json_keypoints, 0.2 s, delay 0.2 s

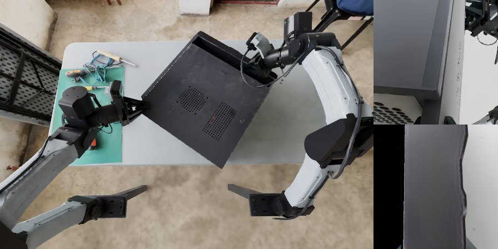R 513 -233 147, 30 51 -80, 81 -58 -7, 26. L 338 138 193, 35 -90 -26, 11 -23 97, 13. Camera 134 4 711, 26 0 -97, -1 -100 0
{"right": {"points": [476.5, -293.8, 243.9, 494.3, -219.2, 148.8, 531.4, -245.9, 145.8]}, "left": {"points": [296.9, 246.1, 223.7, 340.2, 134.1, 208.7, 336.8, 141.6, 177.2]}}

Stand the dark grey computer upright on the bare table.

{"right": {"points": [471.2, -301.3, 267.2, 507.8, -228.9, 178.2, 524.1, -240.4, 177.7]}, "left": {"points": [293.7, 241.7, 250.3, 335.0, 129.7, 234.0, 335.3, 134.4, 214.6]}}
